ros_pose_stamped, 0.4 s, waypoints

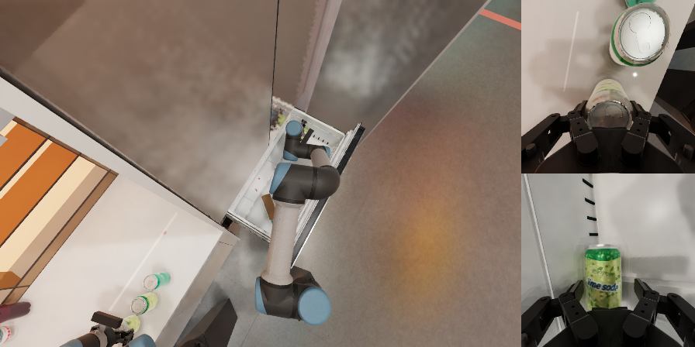R 727 -674 87, 22 -38 -90, -41 80 -44, 77. L 234 417 352, -1 0 -100, -68 -73 1, 63. Camera 233 -170 1432, 27 -13 -95, -46 -89 0
right_pose: {position: {x: 0.7275, y: -0.6739, z: 0.0867}, orientation: {x: -0.233, y: 0.946, z: -0.215, w: 0.062}}
right_gripper: {position: 0.0767}
left_pose: {position: {x: 0.2338, y: 0.4174, z: 0.3519}, orientation: {x: 0.931, y: -0.364, z: -0.005, w: 0.002}}
left_gripper: {position: 0.0630}

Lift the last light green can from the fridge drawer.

right_pose: {position: {x: 0.7226, y: -0.6610, z: 0.0760}, orientation: {x: -0.233, y: 0.946, z: -0.216, w: 0.062}}
right_gripper: {position: 0.0769}
left_pose: {position: {x: 0.2336, y: 0.4174, z: 0.3518}, orientation: {x: 0.931, y: -0.364, z: -0.005, w: 0.003}}
left_gripper: {position: 0.0483}
